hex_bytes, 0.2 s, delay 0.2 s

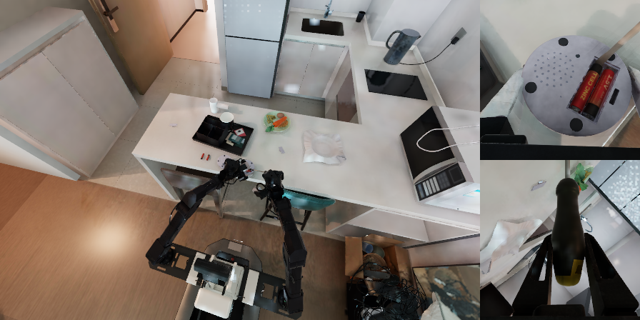R 163 841 440, 7 53 85, -59 -66 46, 28. L 46 983 555, 68 46 58, 46 35 -82, 88. Camera 1023, 0 85 53, 100 0 0

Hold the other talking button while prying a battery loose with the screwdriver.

77C72D8797708E88F1FFF800800800800800800880
